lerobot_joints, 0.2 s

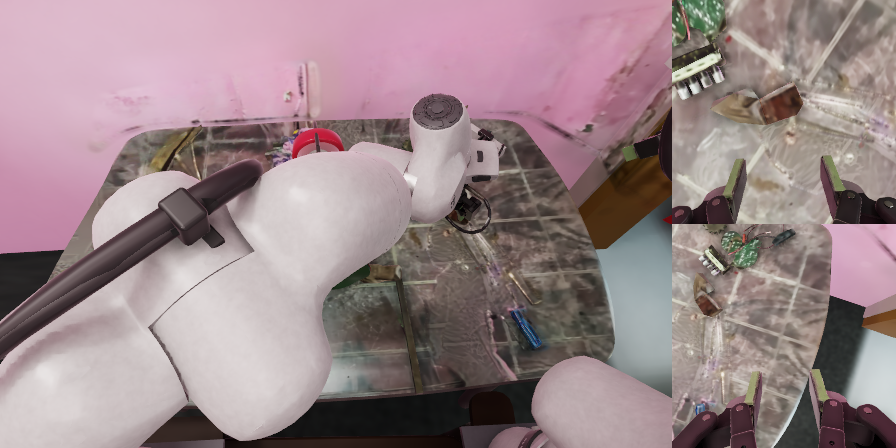R joints -49 -18 17 -139 35 131 -74, 459 -538 307, 39 16 -91, 38 -92 0, 45. L joints 115 -42 -162 -93 -31 150 24, 488 -265 105, 15 -30 -94, -79 -61 7, 66. Camera 5 9 855, 51 -4 -86, -5 -100 1
{"right_j1.pos": -48.7, "right_j2.pos": -18.4, "right_j3.pos": 16.5, "right_j4.pos": -139.4, "right_j5.pos": 34.6, "right_j6.pos": 131.3, "right_j7.pos": -74.2, "right_grip.pos": 50, "left_j1.pos": 114.7, "left_j2.pos": -41.8, "left_j3.pos": -162.3, "left_j4.pos": -93.1, "left_j5.pos": -30.9, "left_j6.pos": 150.0, "left_j7.pos": 23.9, "left_grip.pos": 73}

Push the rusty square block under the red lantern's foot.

{"right_j1.pos": -48.7, "right_j2.pos": -18.4, "right_j3.pos": 16.5, "right_j4.pos": -139.4, "right_j5.pos": 34.6, "right_j6.pos": 131.3, "right_j7.pos": -74.2, "right_grip.pos": 50, "left_j1.pos": 117.9, "left_j2.pos": -42.1, "left_j3.pos": -165.6, "left_j4.pos": -93.2, "left_j5.pos": -41.1, "left_j6.pos": 151.9, "left_j7.pos": 47.3, "left_grip.pos": 73}
